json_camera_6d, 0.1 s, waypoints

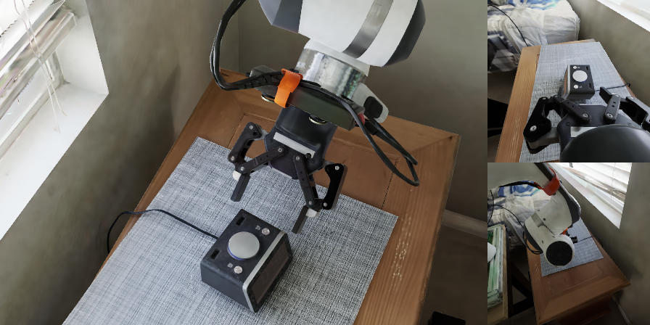R 26 71 786, -42 90 11, -84 -43 33, 87. Camera 748, 0 -60 -80
{"arm": {"position": [0.026, 0.071, 0.786], "rotation": [-0.347, -0.050, -0.936, -0.841, -0.426, 0.335], "gripper": 0.087}}

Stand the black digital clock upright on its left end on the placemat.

{"arm": {"position": [0.019, 0.097, 0.798], "rotation": [-0.333, -0.067, -0.940, -0.839, -0.433, 0.328], "gripper": 0.087}}
